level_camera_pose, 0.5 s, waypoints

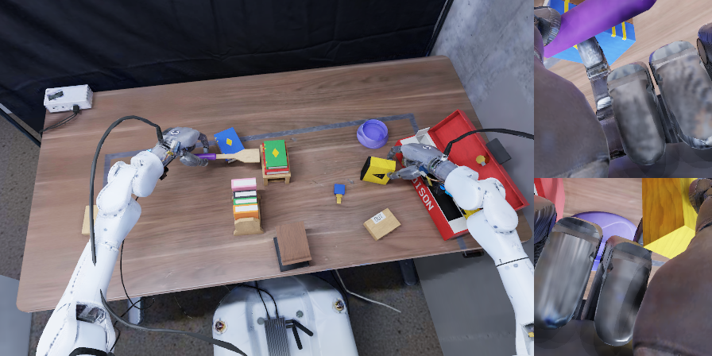R 368 961 496, -30 95 2, -20 -4 -98, 28, tips -51 -147 238, -49 -185 239, -25 -147 137, -3 -149 134, 15 -155 126. L -179 930 522, 22 98 2, -14 1 99, 15, tips -67 155 224, -70 181 226, -35 153 129, -16 156 127, 5 164 120. Camera 1038, 0 90 44, 100 0 0
R592740374470595502480496402028t500500500i500500500m500500500r500500500l500500500 L455733380522598502486501599015t500500500i500500500m500500500r500500500l500500500

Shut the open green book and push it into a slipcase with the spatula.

R592740376476597496517500401000 L455733380522598502486501599000t500499500i500499500
